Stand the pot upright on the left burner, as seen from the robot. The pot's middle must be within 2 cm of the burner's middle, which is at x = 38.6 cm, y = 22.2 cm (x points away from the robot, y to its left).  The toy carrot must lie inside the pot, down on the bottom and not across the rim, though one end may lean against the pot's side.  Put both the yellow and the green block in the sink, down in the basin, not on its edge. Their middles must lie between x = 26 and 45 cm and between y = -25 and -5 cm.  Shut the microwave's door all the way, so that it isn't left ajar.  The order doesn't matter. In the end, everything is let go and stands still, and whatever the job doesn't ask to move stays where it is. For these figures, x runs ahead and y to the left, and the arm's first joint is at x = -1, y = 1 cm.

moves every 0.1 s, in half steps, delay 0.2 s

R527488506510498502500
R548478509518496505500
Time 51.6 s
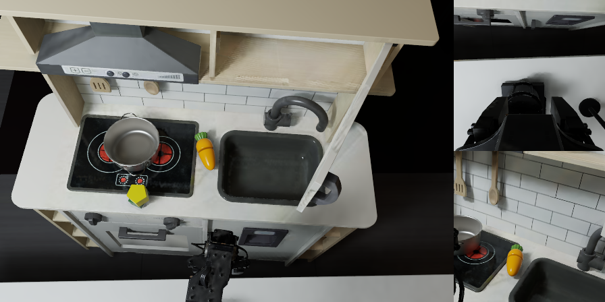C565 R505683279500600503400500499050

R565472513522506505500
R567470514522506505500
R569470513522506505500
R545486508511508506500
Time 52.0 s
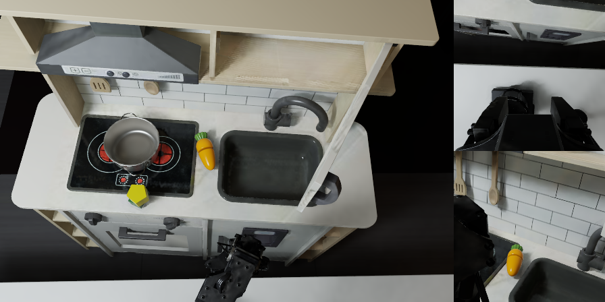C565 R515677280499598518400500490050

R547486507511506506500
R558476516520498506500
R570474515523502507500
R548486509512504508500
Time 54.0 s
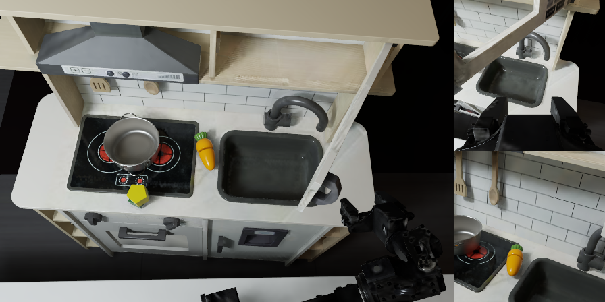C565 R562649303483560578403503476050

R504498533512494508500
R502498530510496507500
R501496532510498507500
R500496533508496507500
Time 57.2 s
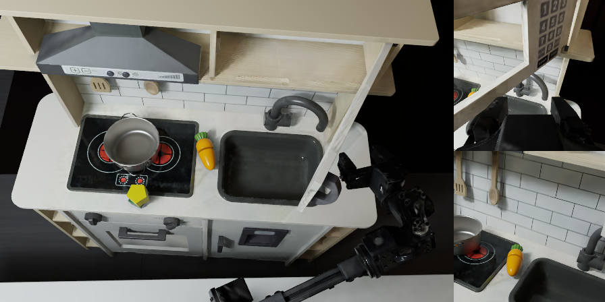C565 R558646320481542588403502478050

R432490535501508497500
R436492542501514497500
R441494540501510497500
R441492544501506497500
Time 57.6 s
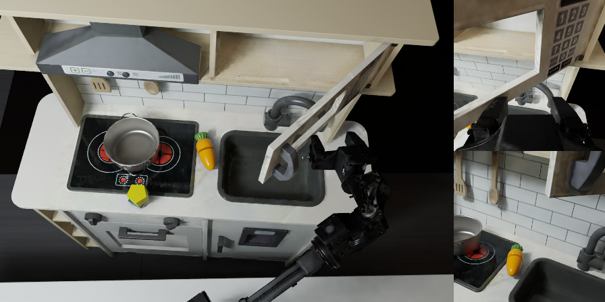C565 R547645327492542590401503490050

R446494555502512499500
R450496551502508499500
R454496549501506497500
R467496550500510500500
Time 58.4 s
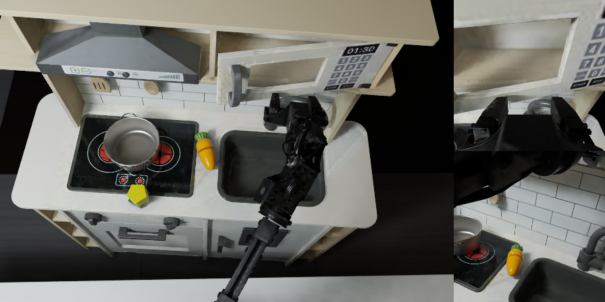C565 R535644344507542590400503506050

R495502522
R493502519
R495498518502502499500
R496498520
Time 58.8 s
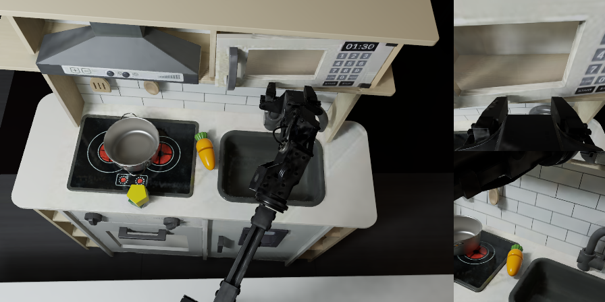C565 R534644348508543590400502508050

R495498518
R497498517500502500500
R497500517
R495500513
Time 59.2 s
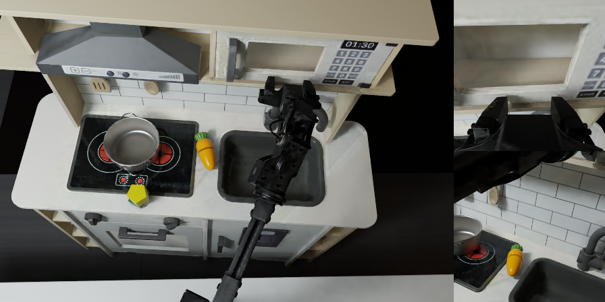C565 R533644351510542590400503509050

R496502511
R496500511
R496500511
R496502511
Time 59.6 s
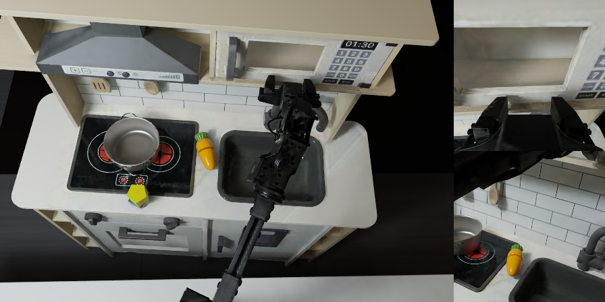C565 R533644351510543590401504510050

R496502511
R498502510
R496502511
R487512491493504503500
R480522470484506507500
R460526461481502506500
R447528456480504505500
R440524455482502504500
R457510473492498501500
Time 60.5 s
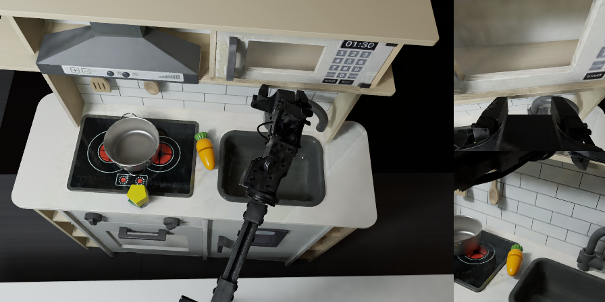C565 R529650346513554583401500516050

R457512478492500501500
R448524471488504503500
R432528467486500504500
R453512477492498501500
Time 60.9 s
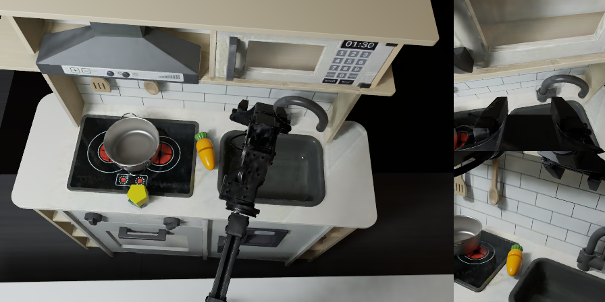C565 R520655341513561578402498518050

R453514479492498501500
R446524472486502504500
R432530467482500504500
R455516478490498502500
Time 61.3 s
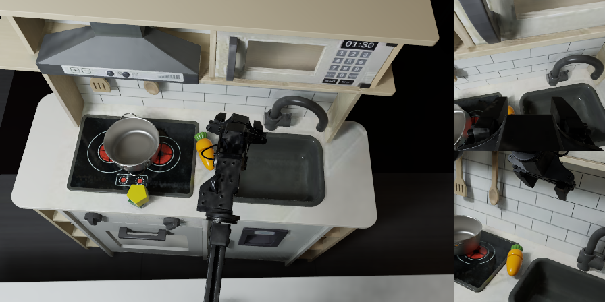C565 R510660337512568572402496520050

R456516480490498502500
R448526473485504505500
R435530468482502504500
R458516479489498500500
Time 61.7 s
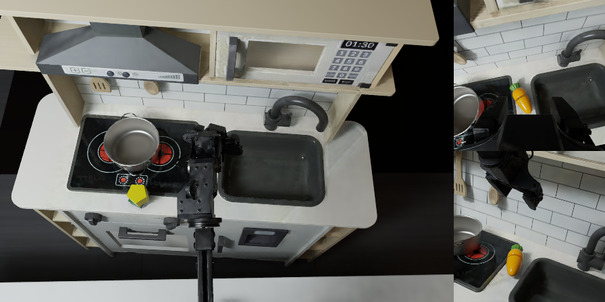C565 R500665332511576564403494523050

R455516478490498502500
R448526471486504504500
R435532468482500504500
R458518479488498503500
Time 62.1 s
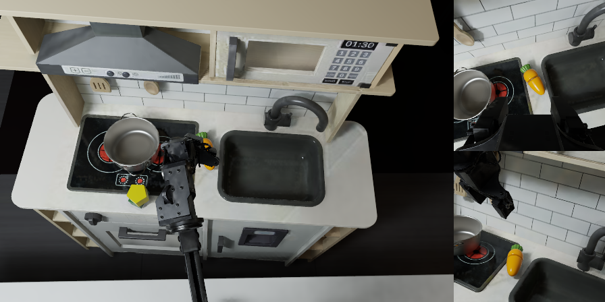C565 R491670328509582557404493526050

R461520480490498502500
R449532475486502502500
R437538471485500500500
R460526483490498498500
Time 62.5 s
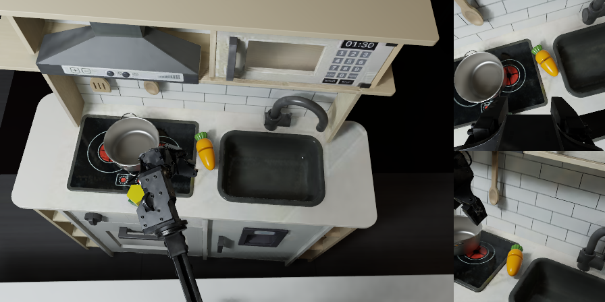C565 R481674323506586550404491528050

R461530482487500501500
R458538479484504503500
R455542478483500501500
R461534480485500500500
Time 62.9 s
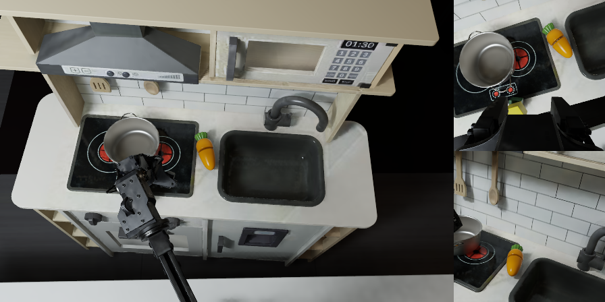C565 R473679320505590543405491530050

R476532486486502502500
R488532492486504502500
R491528495487504501500
R494526496489504500500
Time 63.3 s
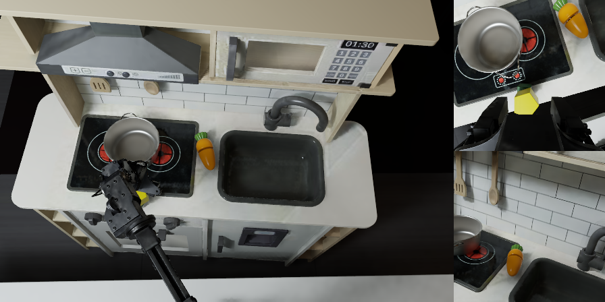C565 R467685318504594535405492531050

R498522496492504501500
R499520498492504501500
R499518498492504501500
R497506499497500499500
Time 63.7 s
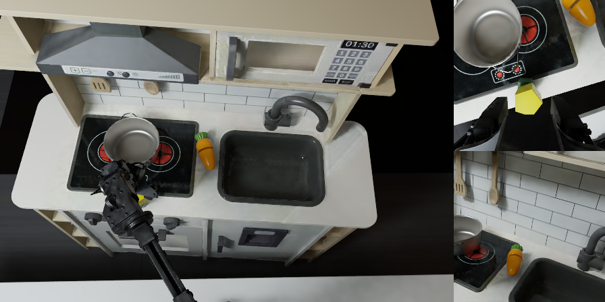C565 R466689317503596529406493533050

R497496499
hold
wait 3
R501516502
R498530501
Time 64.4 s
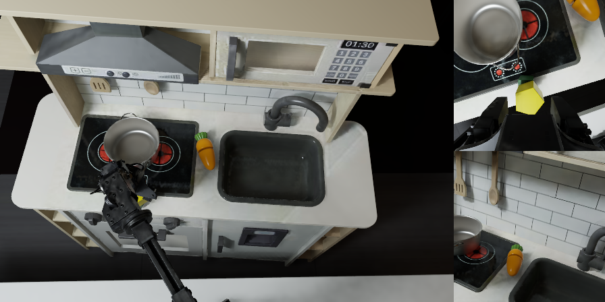C565 R465690316503596527406494533050

R499538503
R499544503
R499540503
R502536504
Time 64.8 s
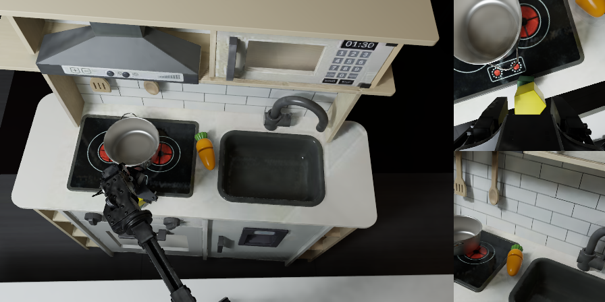C565 R465696317503596526406493533050

R501522502502498499460
R503510501502500499460
R501502502501500502462
R501502502500500500462
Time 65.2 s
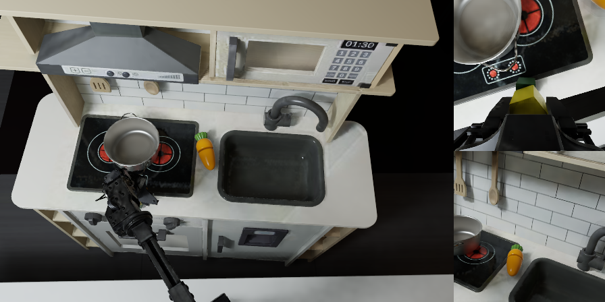C565 R464700317503596526406494533038

R500502500502500499462
R500488500
R501472502
R499458503503498503490
R498450501
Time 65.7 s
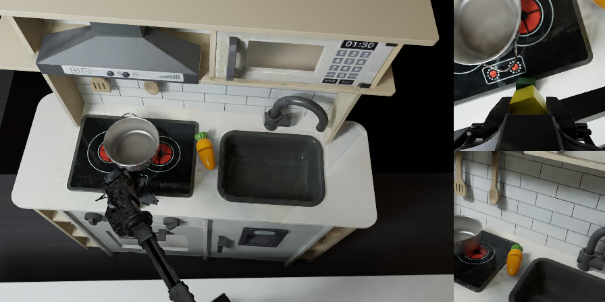C565 R465700316504597525406495534038

R501470502
R502490504503500501490
R501498502
hold
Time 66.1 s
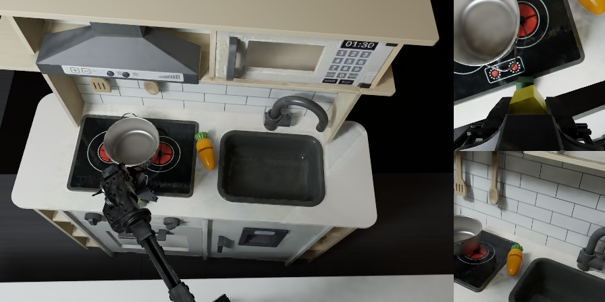C565 R465696317504597525406495535038

R501496502
R501496502
R498496501
R498496501
R499494503
R501494502
hold
R500496500
R500496500
R498496501
R501494502
R501494502
R501496502
R498494501
R498494501
R501496502
R501496502
hold
R498496501
R498496501
R501496502
R501494502
R498494501
R526500510
R552502518
R570502524
R575500526501504502490
R577500525
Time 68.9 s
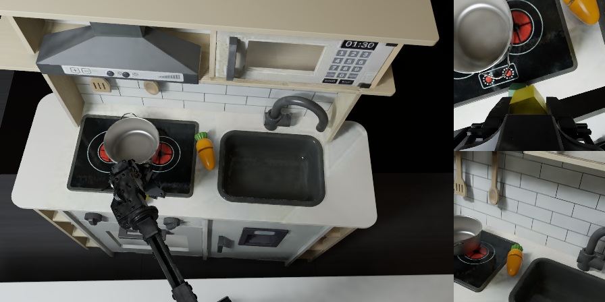C565 R472696320505597525405496532038

R550498515
R550500515
R560500521501502502490
R576504523
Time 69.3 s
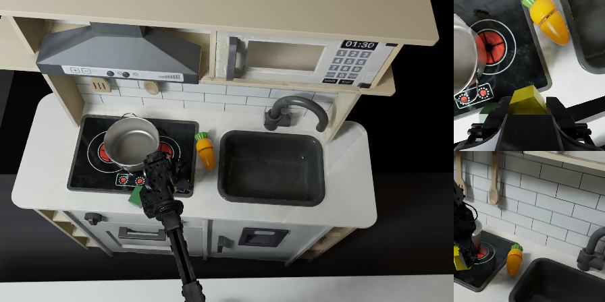C565 R483697324505597524405497532038

R551502516
R551502516
R560506521
R574510524499504498490
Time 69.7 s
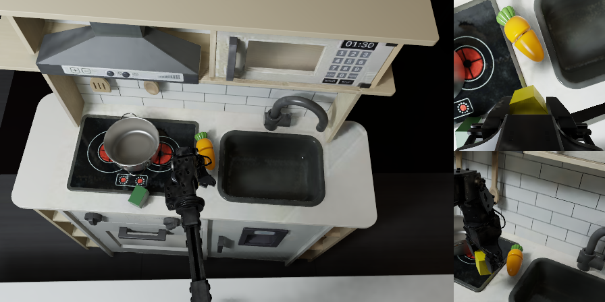C565 R494697326505597523406497533038

R552504518
R550502519
R563504522501500502490
R576506527
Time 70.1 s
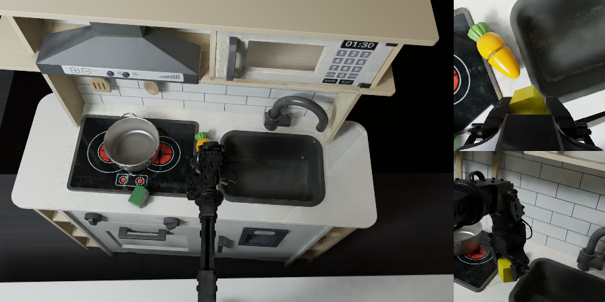C565 R505699329506598521406499534038

R552504518
R551504516500504500490
R563502522
R577506525499504498490
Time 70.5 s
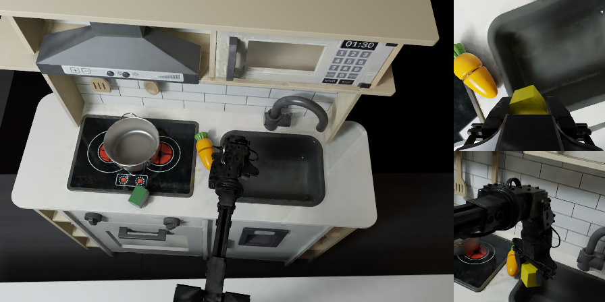C565 R516700333506598521406498534038

R553506516
R550512515
R560514517
R573520520498504501490
